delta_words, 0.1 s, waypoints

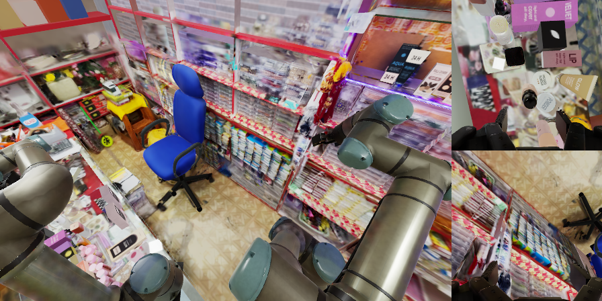R 406 512 521, -1 87 49, -100 1 -4, 87. L -874 751 407, 0 100 0, -80 0 -60, 62. Camera 925, 1 73 69, 100 -1 0

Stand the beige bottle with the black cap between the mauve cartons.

L down 10 tipaway 0
